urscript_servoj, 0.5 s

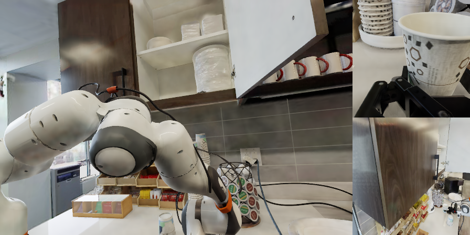R joints -60 70 38 -102 104 140 2, 681 -122 41, 87 43 -24, 44 -90 0, 74. Camera 7 -603 471, 71 69 8, 70 -71 -9
servoj([-1.0419, 1.2139, 0.6572, -1.7770, 1.8072, 2.4376, 0.0337])
rq_move(38)

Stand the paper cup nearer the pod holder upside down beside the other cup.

servoj([-1.0875, 1.0367, 0.7073, -1.9112, 1.8548, 2.4537, 0.0758])
